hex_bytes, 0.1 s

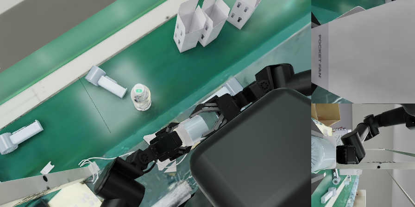R 124 725 80, -86 -6 -50, -50 0 87, 57. L 96 861 60, 71 57 41, 50 0 -87, 69. Camera 950, 0 98 20, 100 0 0

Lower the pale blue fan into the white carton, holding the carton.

7C18017FF800800800D89800800800800800800BD0
